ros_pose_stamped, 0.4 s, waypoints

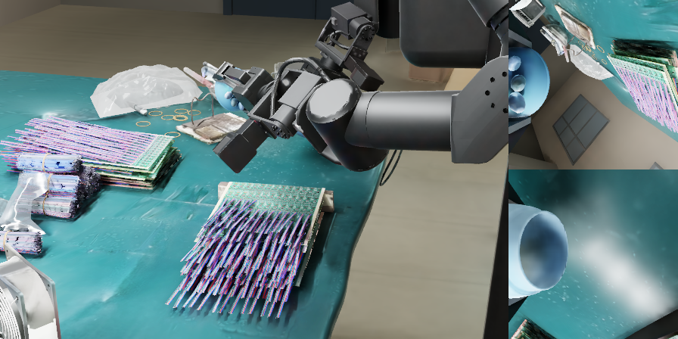R 236 -141 79, 42 16 -89, 59 70 41, 76. L 298 58 192, 73 -66 -14, 51 40 76, 72. Camera -139 1218 561, 30 -87 -38, -94 -33 0
right_pose: {position: {x: 0.2364, y: -0.1410, z: 0.0789}, orientation: {x: 0.357, y: 0.905, z: 0.157, w: 0.169}}
right_gripper: {position: 0.0756}
left_pose: {position: {x: 0.2978, y: 0.0576, z: 0.1919}, orientation: {x: 0.545, y: 0.522, z: 0.046, w: 0.655}}
left_gripper: {position: 0.0717}

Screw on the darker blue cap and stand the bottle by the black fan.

right_pose: {position: {x: 0.3101, y: -0.0917, z: 0.1245}, orientation: {x: 0.378, y: 0.817, z: 0.375, w: 0.221}}
right_gripper: {position: 0.0349}
left_pose: {position: {x: 0.3095, y: 0.0460, z: 0.1887}, orientation: {x: 0.544, y: 0.523, z: 0.045, w: 0.654}}
left_gripper: {position: 0.0311}
